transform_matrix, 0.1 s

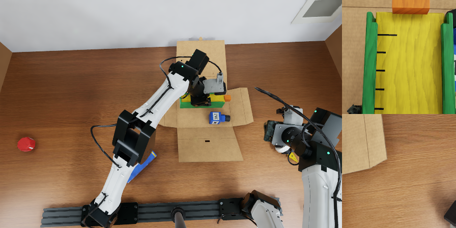R 254 -342 175, 58 -9 -81, -15 -99 1, 78. L 406 -137 93, -2 -55 -83, -100 1 2, 47. Camera 68 20 797, 37 -1 -93, -4 -100 -1
right matrix: 0.801 -0.147 0.581 0.254 -0.115 -0.989 -0.092 -0.342 0.588 0.007 -0.809 0.175; gripper: 0.078
left matrix: -0.002 -1.000 -0.024 0.406 -0.833 0.014 -0.552 -0.137 0.553 0.019 -0.833 0.093; gripper: 0.047

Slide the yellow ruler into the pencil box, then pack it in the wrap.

right matrix: 0.804 -0.152 0.575 0.253 -0.118 -0.988 -0.096 -0.342 0.583 0.009 -0.812 0.174; gripper: 0.079
left matrix: -0.002 -1.000 -0.024 0.406 -0.833 0.014 -0.553 -0.137 0.553 0.019 -0.833 0.079; gripper: 0.036
